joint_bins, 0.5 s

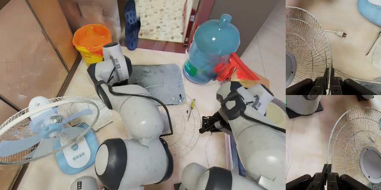R joints -45 -26 8 -155 26 104 153, 267 -315 224, -7 51 -86, 40 80 45, 4. L joints 96 -38 -100 -109 -40 90 -135, 471 55 233, -35 -5 -94, 52 82 -24, 6. Camera 19 33 1080, 51 -8 -86, -16 -99 0

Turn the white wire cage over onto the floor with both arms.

113 142 134 113 121 132 128 0 131 110 115 123 129 121 133 0
